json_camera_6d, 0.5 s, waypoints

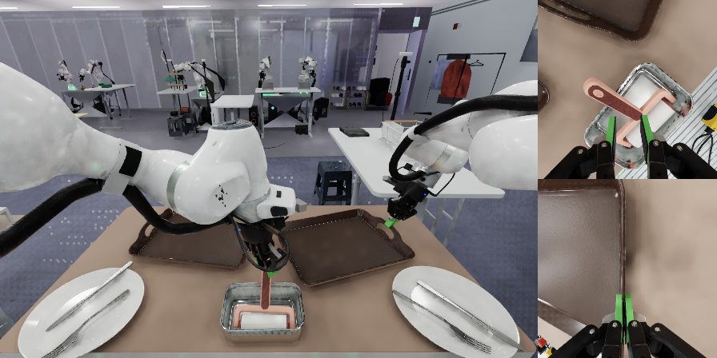R 424 156 870, -48 84 26, 84 35 42, 5. L -5 203 576, 16 84 52, 63 32 -71, 32. Camera 573, -1 -90 -44
{"right": {"position": [0.424, 0.156, 0.870], "rotation": [-0.263, -0.420, 0.869, 0.839, 0.346, 0.421], "gripper": 0.005}, "left": {"position": [-0.005, 0.203, 0.576], "rotation": [0.758, -0.442, 0.479, 0.632, 0.320, -0.706], "gripper": 0.032}}

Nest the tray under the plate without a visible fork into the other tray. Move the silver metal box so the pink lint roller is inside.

{"right": {"position": [0.424, 0.156, 0.870], "rotation": [-0.264, -0.420, 0.869, 0.839, 0.345, 0.421], "gripper": 0.000}, "left": {"position": [0.006, 0.150, 0.642], "rotation": [0.280, -0.562, 0.778, 0.899, -0.130, -0.418], "gripper": 0.032}}
